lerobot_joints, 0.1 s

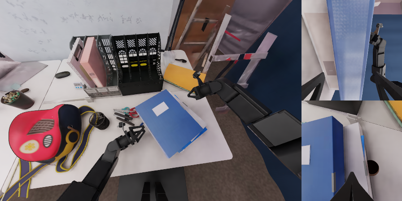R joints -22 37 33 -83 -62 12 63, 546 -209 169, 21 49 -85, 51 -79 -34, 0. L joints -16 -12 -17 70 98 -38 -43, 362 65 99, 54 -84 0, 1 0 100, 82. Torso joints 0. Base. Camera 218 25 673, 50 -1 -87, 0 -100 1
{"right_j1.pos": -22.2, "right_j2.pos": 37.2, "right_j3.pos": 33.4, "right_j4.pos": -83.3, "right_j5.pos": -61.9, "right_j6.pos": 12.2, "right_j7.pos": 63.5, "right_grip.pos": 0, "left_j1.pos": -15.6, "left_j2.pos": -11.8, "left_j3.pos": -17.0, "left_j4.pos": 70.1, "left_j5.pos": 98.4, "left_j6.pos": -37.7, "left_j7.pos": -42.8, "left_grip.pos": 82, "t1.pos": 0.0, "forward.pos": 0.0, "left.pos": 0.0, "turn_left.pos": 0.0}

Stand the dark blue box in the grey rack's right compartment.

{"right_j1.pos": -22.2, "right_j2.pos": 37.2, "right_j3.pos": 33.4, "right_j4.pos": -83.3, "right_j5.pos": -61.9, "right_j6.pos": 12.2, "right_j7.pos": 63.5, "right_grip.pos": 0, "left_j1.pos": -14.3, "left_j2.pos": -9.4, "left_j3.pos": -17.6, "left_j4.pos": 69.8, "left_j5.pos": 96.3, "left_j6.pos": -36.5, "left_j7.pos": -41.0, "left_grip.pos": 83, "t1.pos": 0.0, "forward.pos": 0.0, "left.pos": 0.0, "turn_left.pos": 0.0}
